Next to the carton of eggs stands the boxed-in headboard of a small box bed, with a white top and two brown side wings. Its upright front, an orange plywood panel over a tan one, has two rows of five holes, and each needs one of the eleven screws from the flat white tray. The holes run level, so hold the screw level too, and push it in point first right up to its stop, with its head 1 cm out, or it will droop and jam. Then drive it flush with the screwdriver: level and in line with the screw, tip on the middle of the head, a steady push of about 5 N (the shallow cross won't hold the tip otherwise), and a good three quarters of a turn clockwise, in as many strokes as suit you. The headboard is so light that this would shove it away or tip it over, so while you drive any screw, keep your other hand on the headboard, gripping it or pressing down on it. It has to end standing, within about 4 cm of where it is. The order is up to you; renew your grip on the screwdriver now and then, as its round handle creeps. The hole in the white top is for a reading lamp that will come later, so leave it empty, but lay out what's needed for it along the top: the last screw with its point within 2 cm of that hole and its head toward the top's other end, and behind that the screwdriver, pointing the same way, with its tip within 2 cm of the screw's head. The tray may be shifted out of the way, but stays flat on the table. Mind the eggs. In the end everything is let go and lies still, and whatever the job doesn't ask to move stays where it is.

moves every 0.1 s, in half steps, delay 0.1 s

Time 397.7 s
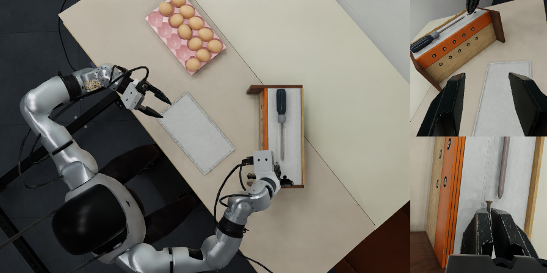C588 R547771239540581543588453506004e502740187 L469754277583526451445532423040e395726278

R525494493505516493497
R523496492503514495497
R515492496503508495497
R511494495
R508492496
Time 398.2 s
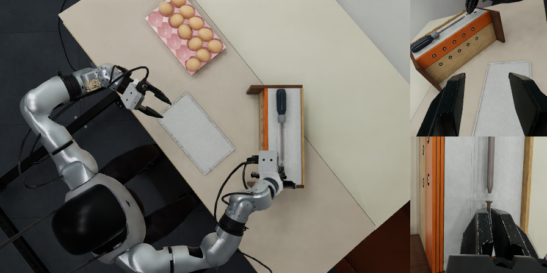C588 R550771239544580541588452499004e502741188 L469754277583526451445532423040e395726278

R507492497
R507492497
R507494497
R506494499
R504496498
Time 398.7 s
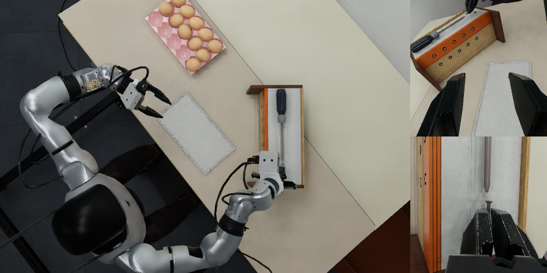C588 R550771238545579541587451498004e502741188 L469754277583526451445532423040e395726278

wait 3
R500504500
R500510500
R499512502
R498512503
R498512503
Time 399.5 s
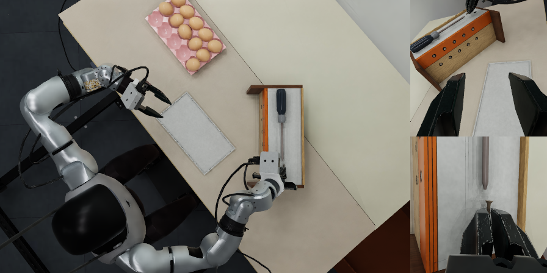C588 R551772238546579541587450497004e502742188 L469754277583526451445532423040e395726278

R499512502
R499512502
R498508503
R499506502
R497504501
